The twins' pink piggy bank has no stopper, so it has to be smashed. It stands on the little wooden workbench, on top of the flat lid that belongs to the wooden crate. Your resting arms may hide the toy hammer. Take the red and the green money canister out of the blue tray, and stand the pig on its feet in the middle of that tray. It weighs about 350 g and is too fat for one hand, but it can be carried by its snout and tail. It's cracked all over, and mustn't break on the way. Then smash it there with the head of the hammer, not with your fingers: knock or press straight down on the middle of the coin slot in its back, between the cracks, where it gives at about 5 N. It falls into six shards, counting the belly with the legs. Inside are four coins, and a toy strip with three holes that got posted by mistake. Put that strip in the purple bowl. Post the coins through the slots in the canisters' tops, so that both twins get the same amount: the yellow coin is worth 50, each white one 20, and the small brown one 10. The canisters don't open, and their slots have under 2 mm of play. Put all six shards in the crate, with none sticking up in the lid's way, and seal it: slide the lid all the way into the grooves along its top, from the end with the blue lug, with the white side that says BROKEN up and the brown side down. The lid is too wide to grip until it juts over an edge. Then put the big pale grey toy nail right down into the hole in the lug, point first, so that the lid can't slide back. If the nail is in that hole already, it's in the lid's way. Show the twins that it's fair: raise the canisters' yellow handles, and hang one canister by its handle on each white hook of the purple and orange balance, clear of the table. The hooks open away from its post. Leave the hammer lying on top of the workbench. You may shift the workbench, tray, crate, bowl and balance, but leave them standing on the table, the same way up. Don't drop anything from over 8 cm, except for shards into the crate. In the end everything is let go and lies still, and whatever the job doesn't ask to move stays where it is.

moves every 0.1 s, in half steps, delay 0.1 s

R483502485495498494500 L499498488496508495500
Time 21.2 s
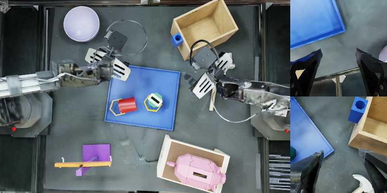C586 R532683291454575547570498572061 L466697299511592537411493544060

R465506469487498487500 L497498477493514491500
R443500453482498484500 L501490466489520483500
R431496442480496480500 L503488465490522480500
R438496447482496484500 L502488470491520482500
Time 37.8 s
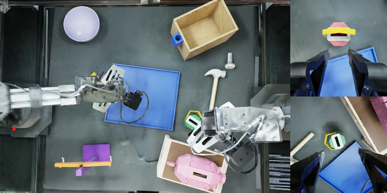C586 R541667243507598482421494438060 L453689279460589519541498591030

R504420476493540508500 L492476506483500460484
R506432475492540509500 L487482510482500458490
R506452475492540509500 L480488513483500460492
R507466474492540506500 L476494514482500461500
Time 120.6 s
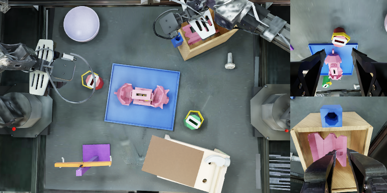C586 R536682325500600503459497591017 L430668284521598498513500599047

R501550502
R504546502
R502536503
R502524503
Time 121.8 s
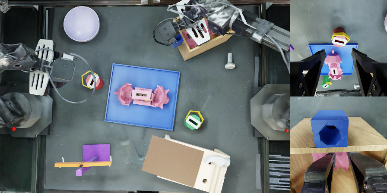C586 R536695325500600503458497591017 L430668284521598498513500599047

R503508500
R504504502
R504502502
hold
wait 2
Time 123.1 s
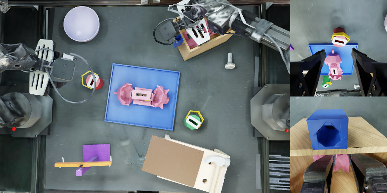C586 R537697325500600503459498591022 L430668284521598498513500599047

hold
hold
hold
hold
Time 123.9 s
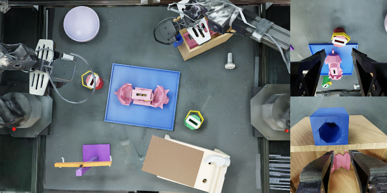C586 R537693325501600502459499591024 L430668284521598498513500599047

R480384485505504506500
R468396466505508506500
R452432446504512505508
R442462433502512503508
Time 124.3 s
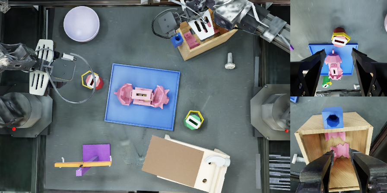C586 R535678322501600502465498593025 L430668284521598498513500599047

R442478433502512503505
R442484433502512503506
R442488433502514503506
R445494434501514502500
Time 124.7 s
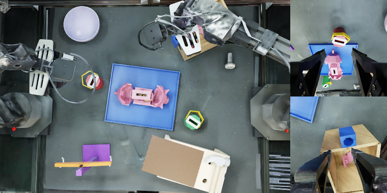C586 R526676310501600502475498597035 L430668284521598498513500599047

R444492432501514502506
R444492432501514502506
R445492434502512503500
R444492432502512503506
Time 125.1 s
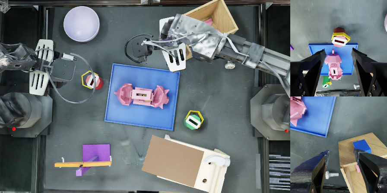C586 R518676298501600502486498599042 L430668284521598498513500599047

R442492433502514503506
R444492435502512503500
R445494434502512503506
R446498431502514503506
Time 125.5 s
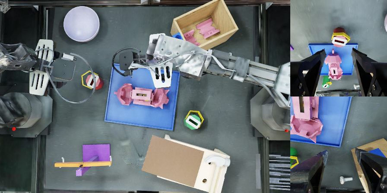C586 R509677287502600502496498600048 L430668284521598498513500599047

R445498434502514503500
R446506435501512504506
R448516437501512504505
R450520440501510504500
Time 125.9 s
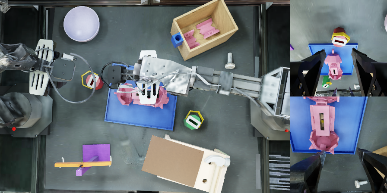C586 R501680275502600502507498600056 L430668284521598498513500599047

R465510459501506504500
R472512471501504504500
R474514477502504506500
R474516477502502506500
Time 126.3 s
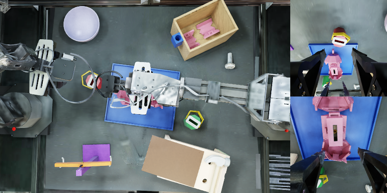C586 R496685269503600502513498599057 L430668284521598498513500599047

R476512476
R485512484501500504500
R490508490
R492508493
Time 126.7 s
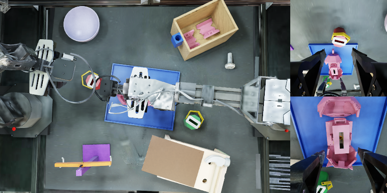C586 R494689266502600502515498599057 L430668284521598498513500599047

R497512492
R498508494502498499500
R499508493
R498506494
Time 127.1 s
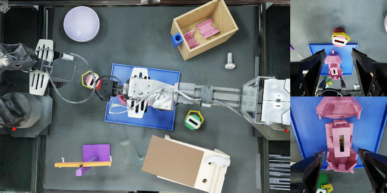C586 R494691266502600502515498599057 L430668284521598498513500599047

R494500492
R495498491
R498496494
R497494492
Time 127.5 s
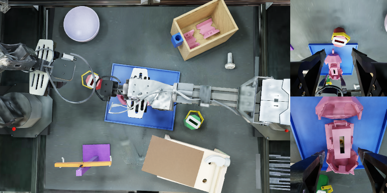C586 R494692266503600502515498599057 L430668284521598498513500599047

R495494494
R498494494
R498492494
R496494498
R497494500
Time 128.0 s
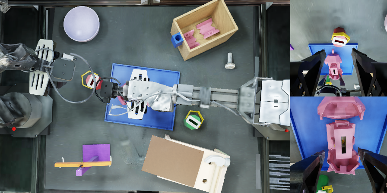C586 R494693265502600502514498599057 L430668284521598498513500599047

R497494500
R498494501
R498496501
R499494498
R498494501
R497496500
R498496501
R499496498
R498496501
R497494500
R498496501
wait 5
R495506507500498503500
R493516508
R495514509
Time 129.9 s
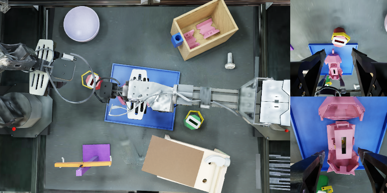C586 R493692266501600502513498599057 L430668284521598498513500599047

R499522508
R503528508500498497500
R503532508
R508536507
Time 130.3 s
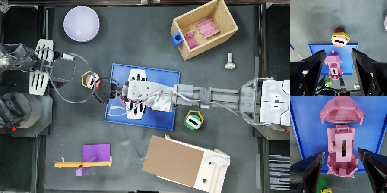C586 R491692266498600503512498599057 L430668284521598498513500599047

R512540506499502493500
R512542506498502491500
R512544506498502491500
R511540507499502493500
